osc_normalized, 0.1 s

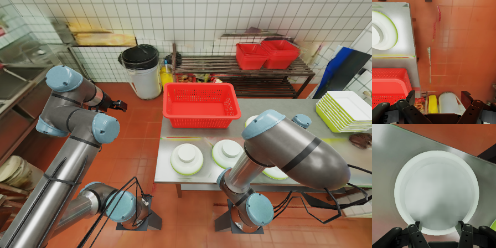R 358 -546 81, 0 0 -100, -37 93 0, 64. L 374 365 430, 47 1 -88, -1 100 1, 88. Camera -112 10 932, 63 2 -78, 2 -100 -1

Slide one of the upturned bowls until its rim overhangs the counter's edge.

[-0.033, -0.014, 0.001, 0.000, 0.000, 0.000, -0.47, 0.000, 0.000, 0.000, 0.000, 0.000, 0.000, -1.00]
